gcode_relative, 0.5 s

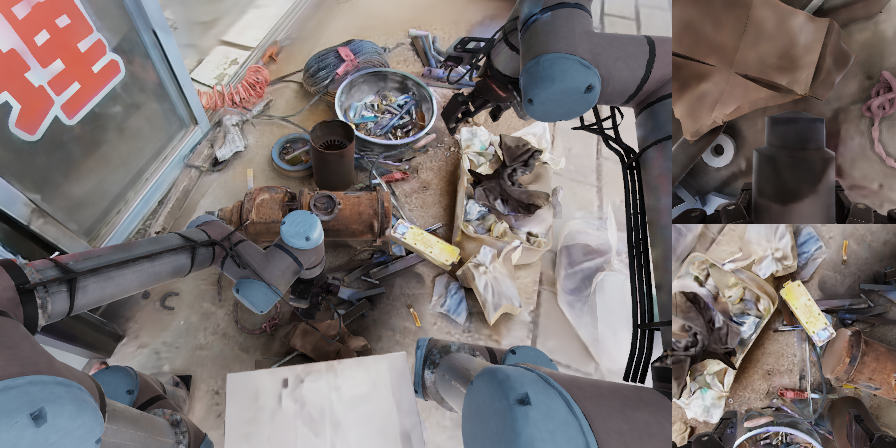R 432 -311 419, 24 3 -97, -29 96 -4, 87. L 240 20 52, -2 -1 -100, 24 97 -1, 62. Camera -88 -36 924, 52 -1 -85, -4 -100 -2

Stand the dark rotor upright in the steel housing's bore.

T1 G91 G1 X26.2 Y72.7 Z0.4 A-1.4 B6.6 C7.9 S87.5
T2 G91 G1 X22.1 Y-2.7 Z124.8 A-5.5 B20.7 C12.0 S21.7
